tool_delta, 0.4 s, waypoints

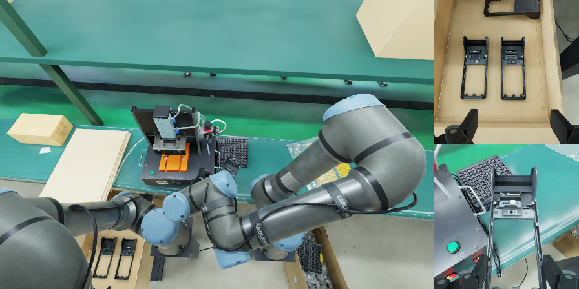R -22 797 288, 33 82 47, 82 0 -57, 69. L -507 1032 -55, 2 91 42, 100 0 -4, 88. Camera 953, -2 85 53, 100 2 0

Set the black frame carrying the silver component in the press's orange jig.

R443358464532501454471 L500500500500500500499
